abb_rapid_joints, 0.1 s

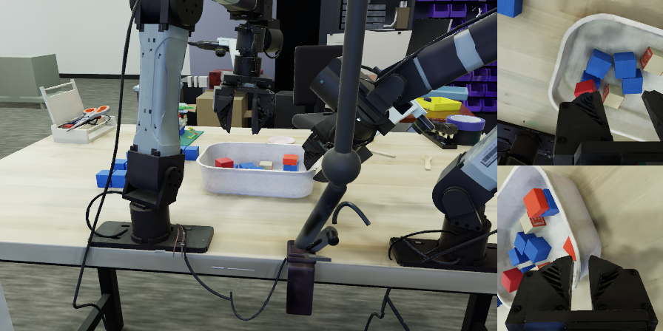R joints 64 59 27 -20 24 94, 193 -28 58, 62 32 -72, -40 -66 -64, 17. L joints -25 102 91 -83 -6 -41, 289 134 123, -2 12 -99, 27 -96 -12, 47. Camera -547 22 349, 93 10 -36, 11 -99 0
T_ROB_R: MoveAbsJ [64.1,58.8,27.1,-20.3,24.4,94.2], vmax, fine, tool0;
T_ROB_R: g_MoveTo 16.5;
T_ROB_L: MoveAbsJ [-24.9,101.8,91.0,-82.8,-5.7,-40.5], vmax, fine, tool0;
T_ROB_L: g_MoveTo 46.8;

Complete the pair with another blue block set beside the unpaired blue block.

T_ROB_R: g_MoveTo 15.8;
T_ROB_L: MoveAbsJ [-31.0,99.3,87.7,-81.3,-3.8,-53.6], vmax, fine, tool0;
T_ROB_L: g_MoveTo 46.6;
